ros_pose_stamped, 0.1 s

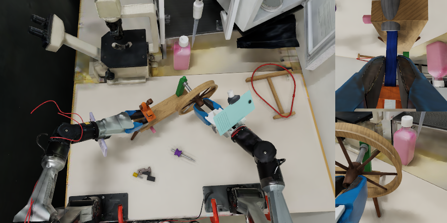R 336 -158 191, 78 46 -42, 51 -86 -2, 23. L 310 52 158, 31 -71 -64, 90 43 -5, 16. Camera 46 -24 984, 32 -1 -95, -7 -100 -1
right_pose: {position: {x: 0.3357, y: -0.1579, z: 0.1910}, orientation: {x: -0.814, y: -0.216, z: -0.519, w: 0.148}}
right_gripper: {position: 0.0226}
left_pose: {position: {x: 0.3103, y: 0.0517, z: 0.1575}, orientation: {x: 0.474, y: 0.771, z: -0.244, w: 0.349}}
left_gripper: {position: 0.0156}

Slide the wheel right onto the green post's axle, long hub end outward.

right_pose: {position: {x: 0.3424, y: -0.1533, z: 0.1911}, orientation: {x: -0.815, y: -0.216, z: -0.517, w: 0.148}}
right_gripper: {position: 0.0000}
left_pose: {position: {x: 0.3105, y: 0.0517, z: 0.1575}, orientation: {x: 0.473, y: 0.771, z: -0.244, w: 0.349}}
left_gripper: {position: 0.0000}
